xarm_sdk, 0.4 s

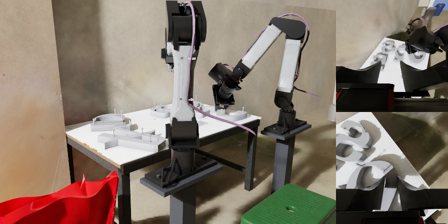R 312 -265 26, 67 -46 -59, -57 -82 -1, 38. L 323 -39 217, 46 -87 -20, -89 -44 -13, 59. Camera -538 835 378, 71 -65 -26, -67 -74 0
right.set_servo_cartesian([312.3, -264.7, 26.4, -178.9, -54.1, -36.0])
right.set_gripper_position(369)
left.set_servo_cartesian([323.5, -39.5, 217.5, -147.2, -76.0, -95.8])
left.set_gripper_position(580)

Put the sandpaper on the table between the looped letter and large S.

right.set_servo_cartesian([311.1, -265.1, 24.6, -179.6, -53.8, -35.4])
right.set_gripper_position(587)
left.set_servo_cartesian([307.2, -60.7, 196.2, -152.5, -64.4, -95.5])
left.set_gripper_position(610)
